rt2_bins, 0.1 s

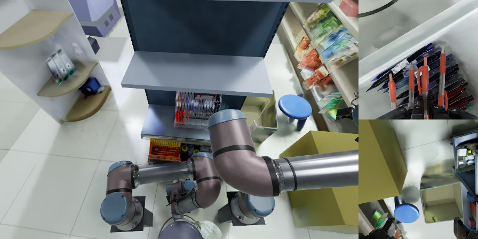R 243 -661 432, 43 -21 -88, 42 91 -1, 87. L 199 -17 -481, 12 4 -99, 59 80 11, 8. Camera -102 23 998, 57 -1 -82, -4 -100 -2

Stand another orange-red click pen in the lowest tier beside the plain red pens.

0 128 128 128 128 128 128 0 128 130 148 128 128 128 254
